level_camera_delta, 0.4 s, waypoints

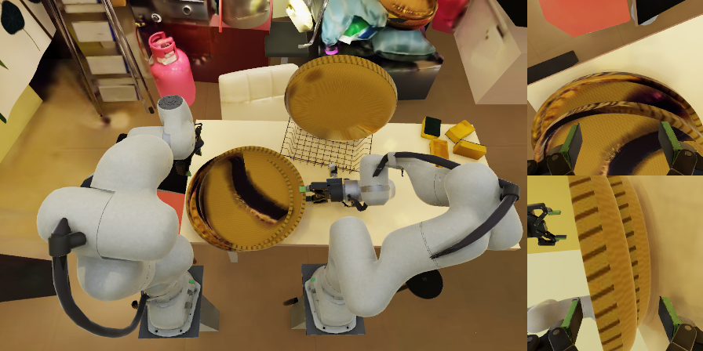R 164 1122 531, -98 21 3, 21 98 0, 88. L -245 1010 597, 0 100 0, 34 0 94, 87. Camera 1193, 1 88 48, 100 -2 0

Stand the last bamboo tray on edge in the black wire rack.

R472497487499499502499 L500500500
